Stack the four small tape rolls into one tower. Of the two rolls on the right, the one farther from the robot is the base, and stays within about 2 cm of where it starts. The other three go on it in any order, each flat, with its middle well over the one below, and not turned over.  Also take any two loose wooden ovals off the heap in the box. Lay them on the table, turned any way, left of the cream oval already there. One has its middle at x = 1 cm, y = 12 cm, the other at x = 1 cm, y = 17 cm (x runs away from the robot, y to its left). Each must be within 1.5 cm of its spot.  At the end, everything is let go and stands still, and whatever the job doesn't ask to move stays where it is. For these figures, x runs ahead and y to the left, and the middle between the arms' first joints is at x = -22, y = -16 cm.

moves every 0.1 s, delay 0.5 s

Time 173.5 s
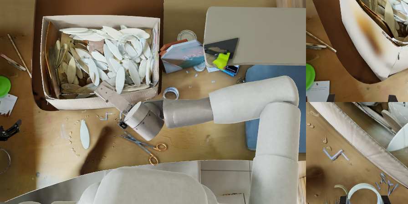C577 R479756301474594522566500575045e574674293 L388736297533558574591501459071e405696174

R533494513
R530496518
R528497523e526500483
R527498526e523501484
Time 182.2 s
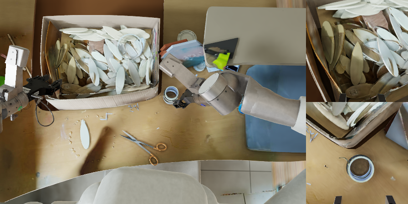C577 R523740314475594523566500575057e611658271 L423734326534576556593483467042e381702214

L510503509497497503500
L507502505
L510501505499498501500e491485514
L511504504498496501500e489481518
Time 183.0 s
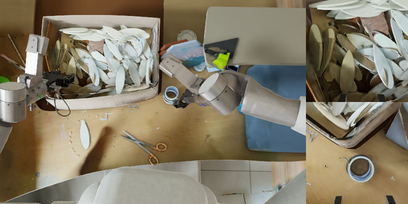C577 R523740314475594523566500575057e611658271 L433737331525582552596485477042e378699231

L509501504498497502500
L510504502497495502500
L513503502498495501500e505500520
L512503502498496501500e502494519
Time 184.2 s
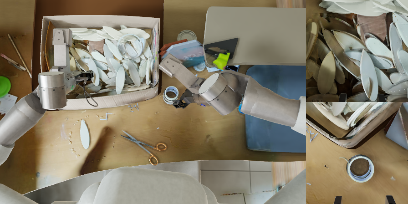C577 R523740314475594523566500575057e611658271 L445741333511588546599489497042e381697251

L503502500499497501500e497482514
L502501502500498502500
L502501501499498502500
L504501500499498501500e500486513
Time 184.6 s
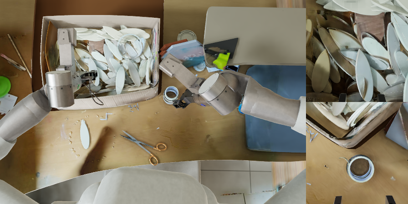C577 R523740314475594523566500575057e611658271 L446742333507589545600491501042e381693256

L503500501500498501500
L502501501499498501500
L504502500499498501500
L504501501499497501500
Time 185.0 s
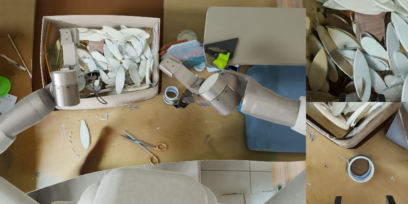C577 R523740314475594523566500575057e611658271 L448743333504590543600493505042e381689260

L504501500
L502500502500499501500
Le501492506
Le500494504
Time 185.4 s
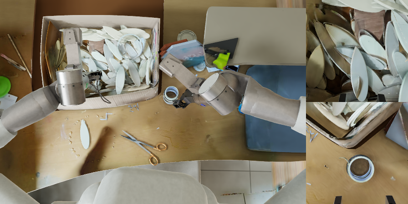C577 R523740314475594523566500575057e611658271 L449744333501591542599494509042e382684265

hold
hold
hold
L498506502500497501500
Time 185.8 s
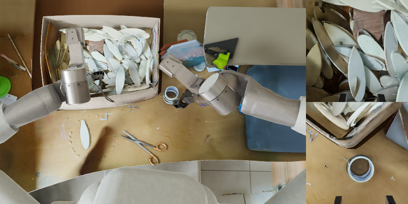C577 R523740314475594523566500575057e611658271 L450744333500591542599495511041e382682268

L498511503500496501500
L500510501
L500509501499498501500e503494507
L499510503499497501500e504493509
L499510504500497502500
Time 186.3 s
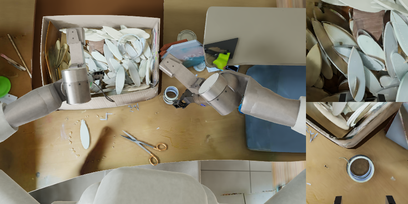C577 R523740314475594523566500575057e611658271 L450745334499591542599495513041e382681268

L499510503500497501500
L500509502500498501500
L499509502e503495507
L500507501500499501500e503492507
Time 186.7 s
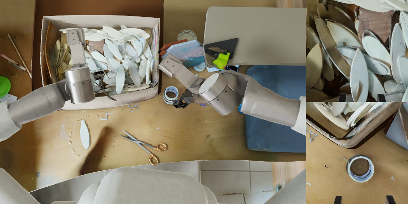C577 R523740314475594523566500575057e611658271 L449749335496591541598497517041e384681270

L498505503
L500505503
L500505503
L501505502
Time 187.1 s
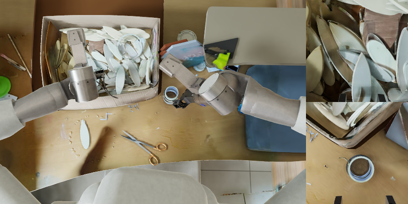C577 R523740314475594523566500575057e611658271 L449753336494591541598498520041e385681272

L501505501e502493505
L500505501e502491506
L499501502
L500501502
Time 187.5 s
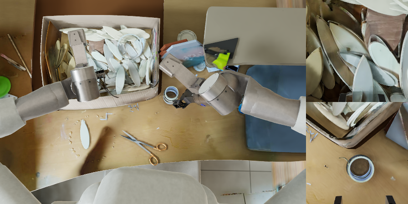C577 R523740314475594523566500575057e611658271 L448755337492591541598498521041e386679274

L501503501
L501502501500500500478
L501501500500500500478
L501501500500500500486
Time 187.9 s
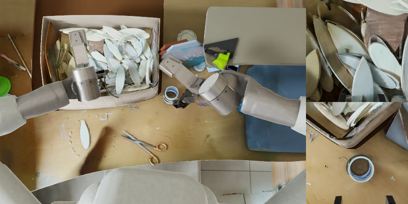C577 R523740314475594523566500575057e611658271 L448756337492591541598499521041e386678275

L501501500500500500491
L501500500500500500491
L500500499500500500491
L500495498
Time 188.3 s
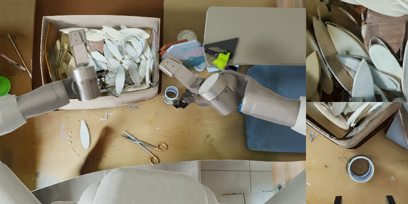C577 R523740314475594523566500575057e611658271 L448757338492591541598498521028e387678275

L501490498
L501492500e500492502
L500496501e500493502
hold
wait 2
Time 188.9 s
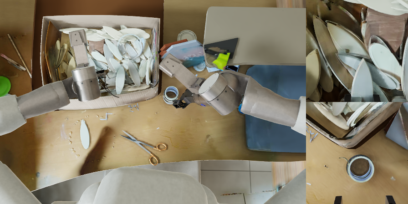C577 R523740314475594523566500575057e611658271 L449755337492591541598498522028e386677275

hold
L499492500500502498490e495497495
L496474497500506494490e482491481
L492453494501511491490e471484465
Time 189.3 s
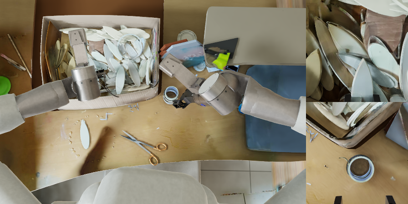C577 R523740314475594523566500575057e611658271 L449754337493591541598498521028e384674273

L489440489503514491490e468480455
L489442486505513493490e473481454
L492459489504509496490e483487467
L496482495502504498490e493494485
L499495500
hold
